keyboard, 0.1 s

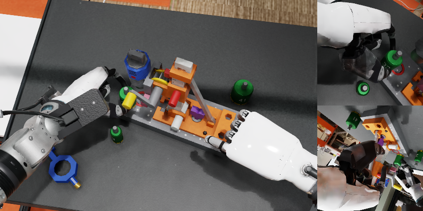R 97 635 208, -51 76 40, -74 -62 25, 30, tips 11 82 183, 0 127 183, -11 82 116, -28 85 117, -46 87 119. L -61 710 333, 72 69 9, 14 -2 -99, 30, tips 6 -78 185, -4 -127 181, -16 -84 118, -33 -83 117, -51 -87 118. Camera 765, 0 91 41, 100 0 0

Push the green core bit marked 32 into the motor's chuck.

R> z5 L> d1 x30
